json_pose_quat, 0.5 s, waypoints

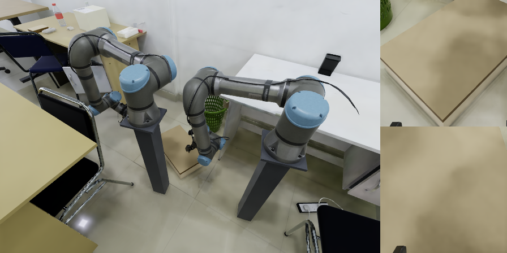R 257 128 217, 17 21 -96, 62 -78 -6, 88. L 337 599 298, 12 -71 -69, -99 -15 -2, 88. Camera -532 -86 1314, 66 21 -72, 30 -95 0
{"right": {"position": [0.257, 0.128, 0.217], "rotation": [0.071, -0.937, -0.321, -0.116], "gripper": 0.088}, "left": {"position": [0.337, 0.599, 0.298], "rotation": [0.248, 0.695, -0.604, 0.303], "gripper": 0.088}}

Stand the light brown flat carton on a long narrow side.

{"right": {"position": [0.194, 0.083, 0.152], "rotation": [0.188, -0.894, -0.374, -0.161]}, "left": {"position": [0.445, 0.541, 0.164], "rotation": [0.262, 0.521, -0.798, 0.152]}}
